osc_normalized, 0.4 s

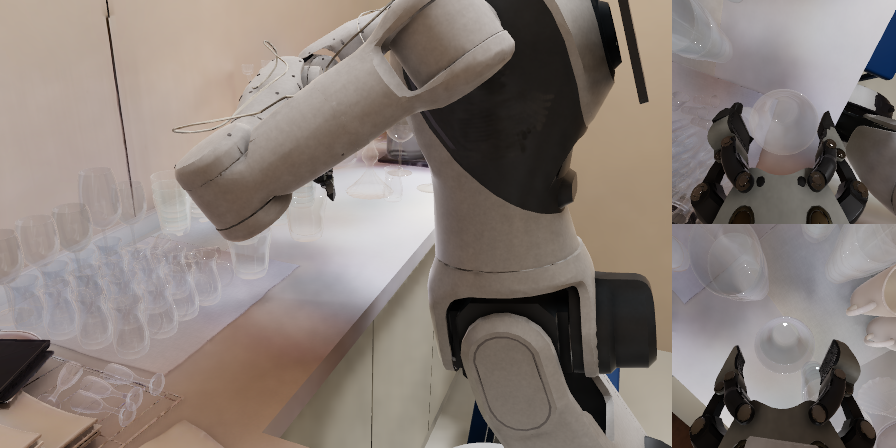R 513 -240 126, 27 41 -87, 83 -56 0, 108. L 329 -42 148, 16 -46 -87, -94 -34 0, 94. Camera -185 946 509, 39 -85 -35, -91 -41 -1

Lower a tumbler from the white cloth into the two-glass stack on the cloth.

[-0.116, -0.117, 0.283, 0.077, -0.055, 0.043, -0.81, 0.262, -0.106, 0.175, -0.015, 0.008, 0.175, -0.05]
